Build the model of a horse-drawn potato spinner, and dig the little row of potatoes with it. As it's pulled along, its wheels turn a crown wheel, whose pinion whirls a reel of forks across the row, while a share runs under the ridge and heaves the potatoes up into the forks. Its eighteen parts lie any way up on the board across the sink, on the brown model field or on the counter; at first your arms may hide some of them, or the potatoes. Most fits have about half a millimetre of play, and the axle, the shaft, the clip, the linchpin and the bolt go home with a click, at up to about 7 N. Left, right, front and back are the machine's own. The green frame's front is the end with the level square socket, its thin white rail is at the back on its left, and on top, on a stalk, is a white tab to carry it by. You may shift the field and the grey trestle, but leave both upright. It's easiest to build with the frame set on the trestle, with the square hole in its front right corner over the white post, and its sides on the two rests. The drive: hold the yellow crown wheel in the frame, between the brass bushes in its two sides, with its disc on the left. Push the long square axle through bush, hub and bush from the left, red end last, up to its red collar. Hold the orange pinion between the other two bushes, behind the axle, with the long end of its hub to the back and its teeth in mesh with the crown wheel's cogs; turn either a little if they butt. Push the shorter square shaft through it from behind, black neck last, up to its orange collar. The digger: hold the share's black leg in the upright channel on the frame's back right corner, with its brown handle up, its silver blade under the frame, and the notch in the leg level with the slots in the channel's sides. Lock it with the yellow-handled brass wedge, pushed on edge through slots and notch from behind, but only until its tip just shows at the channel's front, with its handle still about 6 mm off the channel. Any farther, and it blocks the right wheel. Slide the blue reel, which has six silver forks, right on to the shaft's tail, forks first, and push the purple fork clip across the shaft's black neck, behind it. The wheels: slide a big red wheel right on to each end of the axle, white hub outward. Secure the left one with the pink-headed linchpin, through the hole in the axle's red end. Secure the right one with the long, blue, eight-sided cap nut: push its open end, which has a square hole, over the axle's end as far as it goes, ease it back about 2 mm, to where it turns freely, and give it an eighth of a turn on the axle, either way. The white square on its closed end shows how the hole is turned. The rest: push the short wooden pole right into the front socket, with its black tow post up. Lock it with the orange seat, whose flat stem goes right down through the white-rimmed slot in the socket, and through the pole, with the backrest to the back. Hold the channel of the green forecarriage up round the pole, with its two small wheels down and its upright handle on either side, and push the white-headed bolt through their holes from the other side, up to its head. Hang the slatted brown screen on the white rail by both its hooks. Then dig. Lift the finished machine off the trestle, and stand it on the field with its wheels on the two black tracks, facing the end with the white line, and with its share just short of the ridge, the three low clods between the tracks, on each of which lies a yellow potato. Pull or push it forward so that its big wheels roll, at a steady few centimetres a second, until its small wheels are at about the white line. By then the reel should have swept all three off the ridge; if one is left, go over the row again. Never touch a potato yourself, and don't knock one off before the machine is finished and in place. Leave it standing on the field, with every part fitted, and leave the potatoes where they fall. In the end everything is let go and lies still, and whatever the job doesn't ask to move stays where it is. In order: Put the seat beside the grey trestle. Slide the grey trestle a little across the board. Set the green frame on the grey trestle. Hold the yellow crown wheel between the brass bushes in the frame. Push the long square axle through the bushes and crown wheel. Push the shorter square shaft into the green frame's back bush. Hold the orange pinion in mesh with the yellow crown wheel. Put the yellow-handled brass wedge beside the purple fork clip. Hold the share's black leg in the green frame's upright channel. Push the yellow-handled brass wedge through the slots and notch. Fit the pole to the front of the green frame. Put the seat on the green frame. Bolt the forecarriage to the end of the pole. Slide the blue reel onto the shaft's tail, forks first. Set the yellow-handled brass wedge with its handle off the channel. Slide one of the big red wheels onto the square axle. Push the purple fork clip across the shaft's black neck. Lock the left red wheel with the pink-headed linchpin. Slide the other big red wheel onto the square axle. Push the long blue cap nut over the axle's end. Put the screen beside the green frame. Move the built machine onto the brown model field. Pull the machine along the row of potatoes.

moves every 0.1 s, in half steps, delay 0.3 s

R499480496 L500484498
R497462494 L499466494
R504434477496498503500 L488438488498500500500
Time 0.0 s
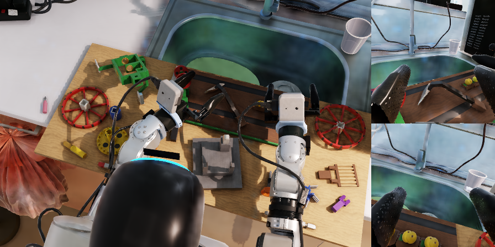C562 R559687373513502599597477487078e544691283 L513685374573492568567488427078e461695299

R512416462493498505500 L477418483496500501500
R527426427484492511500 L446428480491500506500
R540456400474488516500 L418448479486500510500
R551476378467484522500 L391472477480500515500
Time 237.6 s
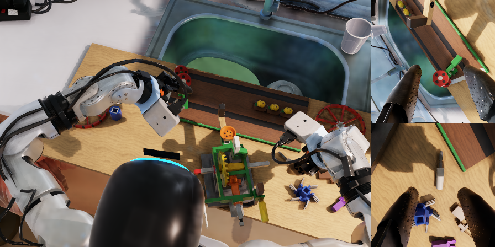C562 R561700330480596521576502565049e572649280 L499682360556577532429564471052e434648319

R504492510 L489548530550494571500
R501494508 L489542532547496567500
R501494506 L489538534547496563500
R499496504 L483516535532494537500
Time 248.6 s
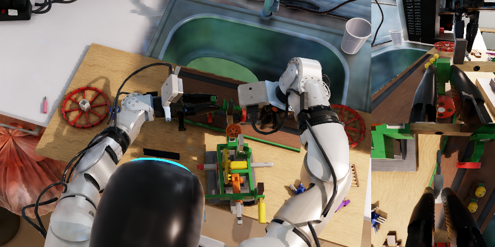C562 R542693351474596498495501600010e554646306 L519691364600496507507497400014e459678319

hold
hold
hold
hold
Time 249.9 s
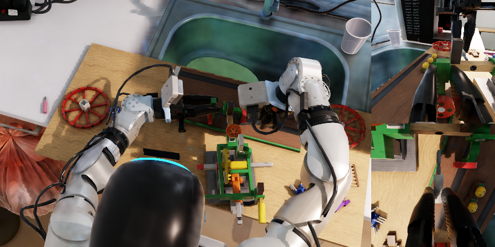C562 R542693351474596498495501600010e554646306 L519691363600496507507496400014e457679318

L503496483
L503496481502502498490
L504494485
L502494488
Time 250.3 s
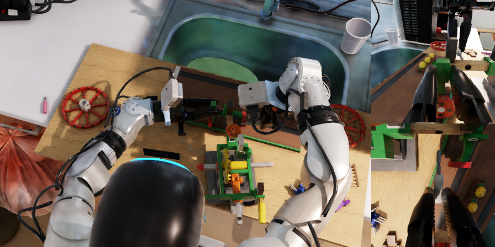C562 R542693351474596498495501600010e554646306 L519691361600496506506496400014e454680317

L502496488
L502496488
L502496486
L502496486
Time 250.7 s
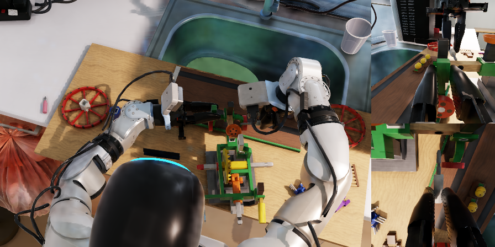C562 R542693351474596498495501600010e554646306 L519691358600496506505496400014e451681316

L502496486
L502494486
L502494486
L502494488
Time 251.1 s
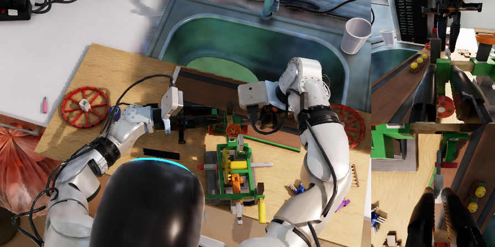C562 R542693351474596498495501600010e554646306 L519690356600496505505496400014e449682315

L502494488
L500494486
L500494488
L499494496
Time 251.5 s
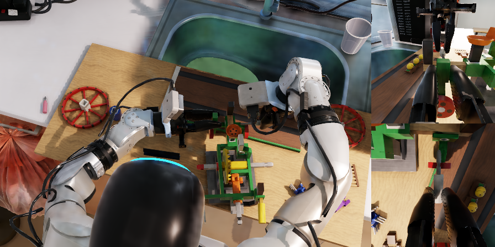C562 R542693351474596498495501600010e554646306 L520690353600496506505496400014e447683314

L500496500
hold
hold
hold
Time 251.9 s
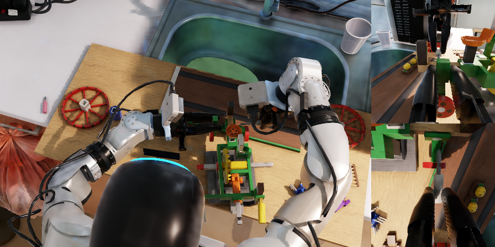C562 R542693351474596498495501600010e554646306 L520690351600496505505496400014e445683313

hold
hold
hold
hold
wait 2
